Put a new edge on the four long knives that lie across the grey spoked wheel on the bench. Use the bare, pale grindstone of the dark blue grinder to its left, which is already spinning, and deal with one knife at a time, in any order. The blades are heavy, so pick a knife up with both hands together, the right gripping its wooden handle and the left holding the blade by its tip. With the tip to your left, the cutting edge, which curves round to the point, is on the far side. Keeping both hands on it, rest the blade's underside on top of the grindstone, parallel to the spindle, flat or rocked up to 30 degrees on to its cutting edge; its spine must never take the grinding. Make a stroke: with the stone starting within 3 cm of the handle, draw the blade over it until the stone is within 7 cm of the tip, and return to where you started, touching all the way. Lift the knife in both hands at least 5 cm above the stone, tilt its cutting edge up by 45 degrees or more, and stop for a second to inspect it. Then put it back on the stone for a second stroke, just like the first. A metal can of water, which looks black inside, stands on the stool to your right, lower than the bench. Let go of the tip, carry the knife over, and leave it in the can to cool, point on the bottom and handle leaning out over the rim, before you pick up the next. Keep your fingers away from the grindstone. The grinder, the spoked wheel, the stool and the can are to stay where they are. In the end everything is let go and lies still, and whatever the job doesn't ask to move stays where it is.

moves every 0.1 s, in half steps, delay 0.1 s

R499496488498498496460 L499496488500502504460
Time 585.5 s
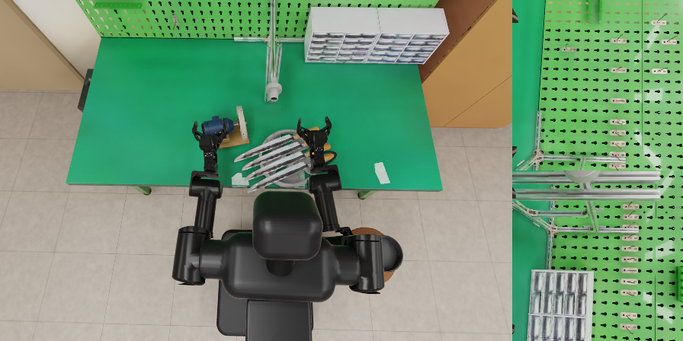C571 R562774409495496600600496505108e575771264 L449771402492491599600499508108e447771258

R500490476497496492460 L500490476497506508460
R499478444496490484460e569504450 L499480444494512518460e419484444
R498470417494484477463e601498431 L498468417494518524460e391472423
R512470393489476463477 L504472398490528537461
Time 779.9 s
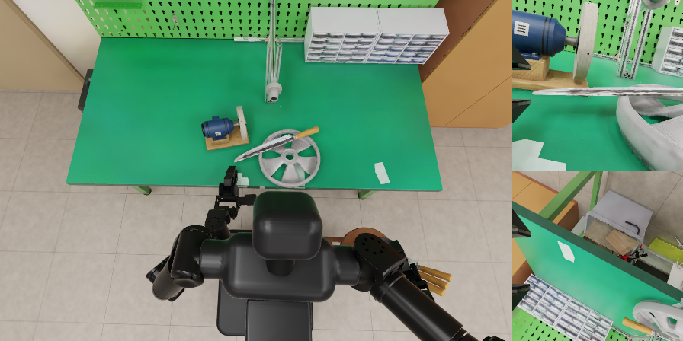C571 R630779276496550587453422542046e622670199 L474809356513528595517594470029e426762234

R435498637500482520500e568528563
R437502639502480518500e574540571
R435508637500480516500
R437510637500482516500
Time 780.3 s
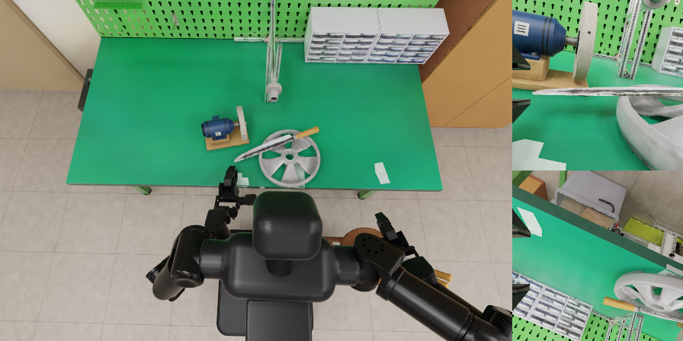C571 R618780302480549585459417539046e634678211 L474809356513528595517594470029e426762234

R439510641502484516500
R443512641502484516500
R441512641502484516500
R443514641503484514500e537566624
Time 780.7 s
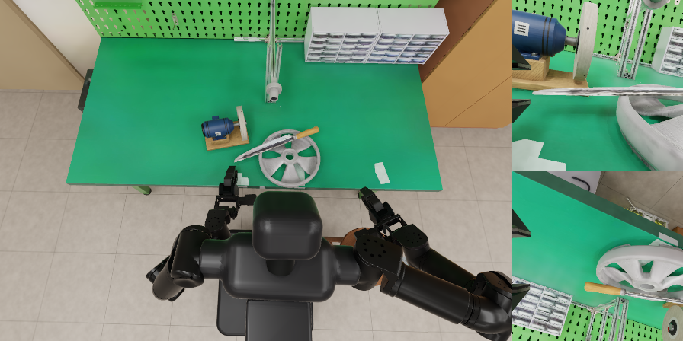C571 R608784328467547582466413536046e644691228 L474809356513528595517594470029e426762234

R443516641503484514500e526564631
R441522637501484514500
R441524635501484514500
R441520639503486514500
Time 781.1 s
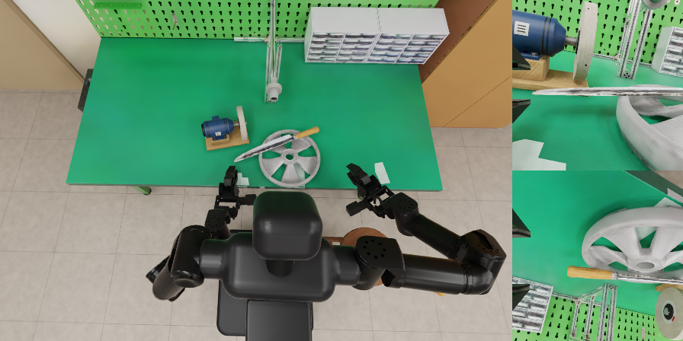C571 R597788355454543578472410533046e647704253 L474809356513528595517594470029e426762234

R441522637501486514500
R441526635501486514500
R441532631501488514500
R440540625501488512500
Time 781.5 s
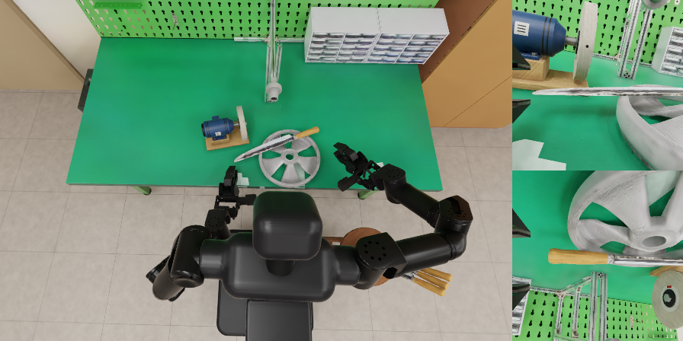C571 R586794381443537573479407531046e639715277 L474809356513528595517594470029e426762234

R447546597501492508500
R453552572500496504500e421564573
R468544541498496504500e440550543
R478530524
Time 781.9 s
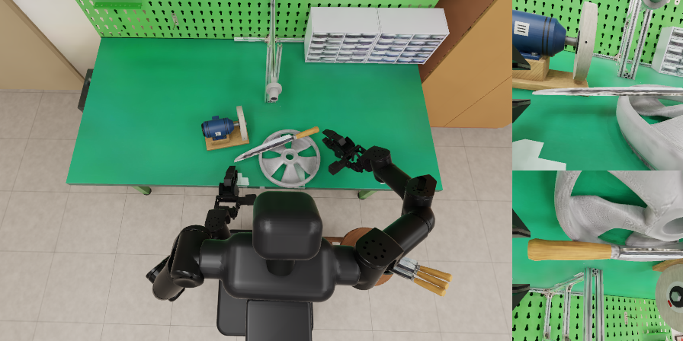C571 R577802397438534570482406530046e627725294 L474809356513528595517594470029e426762234

R493516511
R494506503
hold
hold
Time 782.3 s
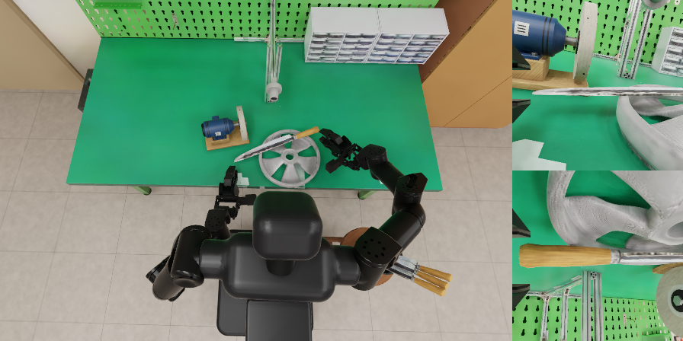C571 R577804398438535570482406530046e623728296 L474809356513528595517594470029e426762234

hold
hold
hold
hold
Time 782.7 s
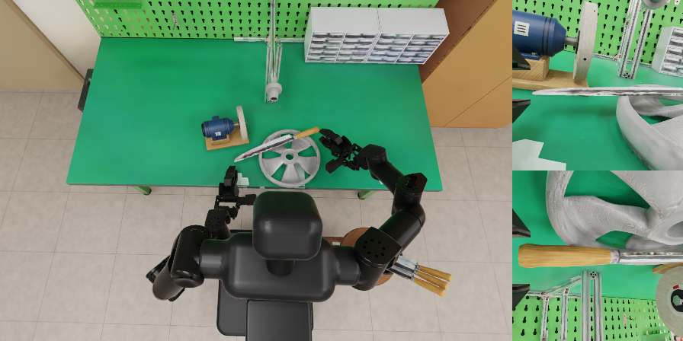C571 R576804398438534570482406530046e623728296 L474809356513528595517594470029e426762234

hold
hold
hold
hold
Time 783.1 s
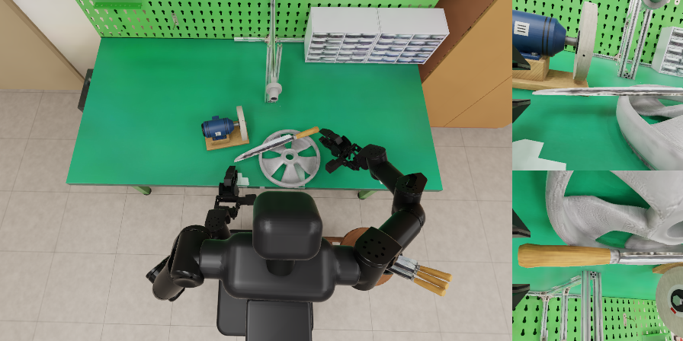C571 R576804398438534570482406530046e623728296 L474809356513528595517594470029e426762234

hold
hold
hold
hold
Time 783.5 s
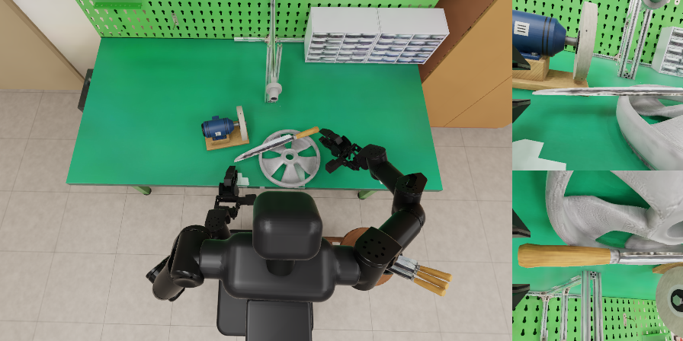C571 R576804398438534570482406530046e623728296 L474809356513528595517594470029e426762234

hold
hold
hold
hold
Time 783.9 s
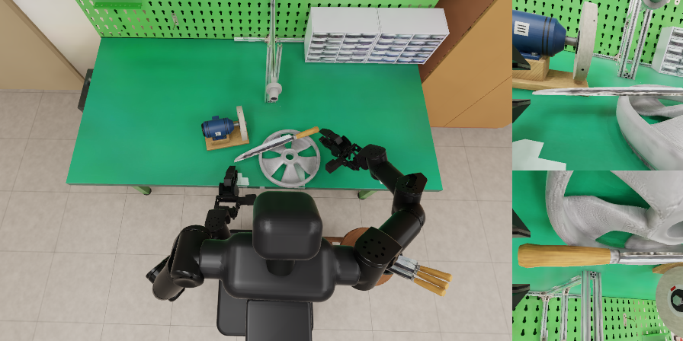C571 R576804398438534570482406530046e623728296 L474809356513528595517594470029e426762234

hold
hold
hold
hold
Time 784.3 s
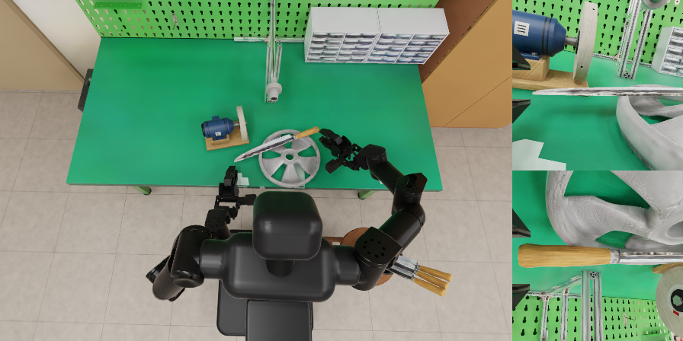C571 R576804398438534570482406530046e623728296 L474809356513528595517594470029e426762234

hold
hold
hold
hold
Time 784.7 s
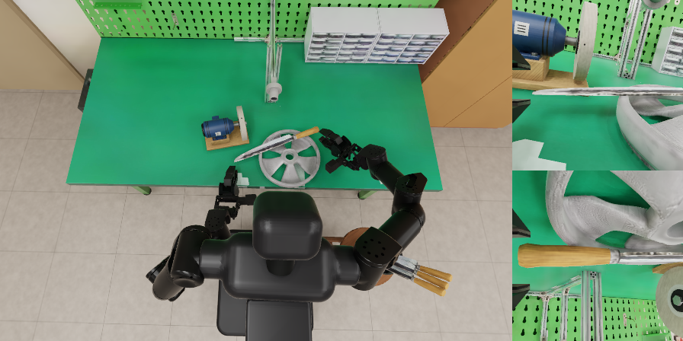C571 R576804398438534570482406530046e623728296 L474809356513528595517594470029e426762234

hold
hold
hold
hold
